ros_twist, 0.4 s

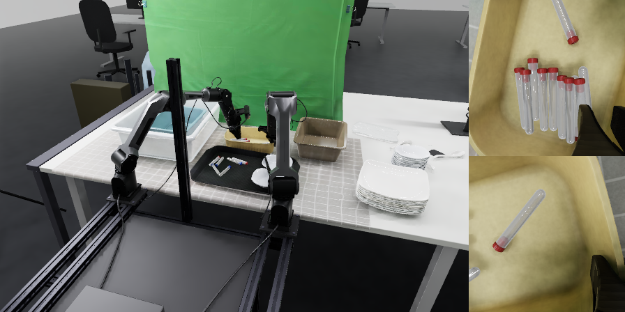R 446 -191 57, 33 -1 -94, -18 -98 -6, 8. L 435 -25 80, 22 -27 -94, -95 -29 -14, 21. Camera -906 -398 774, 83 24 -50, 28 -96 0

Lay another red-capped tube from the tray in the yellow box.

right_twist: {linear: {x: 0.000, y: 0.000, z: 0.000}, angular: {x: 0.00, y: 0.00, z: 0.00}}
right_gripper: {position: 0.002}
left_twist: {linear: {x: -0.089, y: -0.047, z: 0.019}, angular: {x: 0.09, y: 0.06, z: -0.49}}
left_gripper: {position: 0.021}
